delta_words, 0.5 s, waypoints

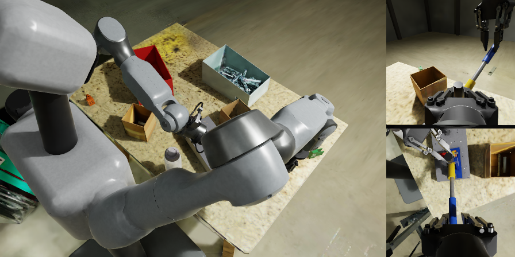R 250 810 414, -12 99 -7, 91 14 40, 31. L 175 870 538, 85 46 -25, -28 0 -96, 22. Camera 1045, 0 79 61, 100 0 0

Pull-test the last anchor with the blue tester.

R left 12 down 2 near 6 tipaway 0 open 1 L left 6 up 2 near 4 tipright 1 close 22
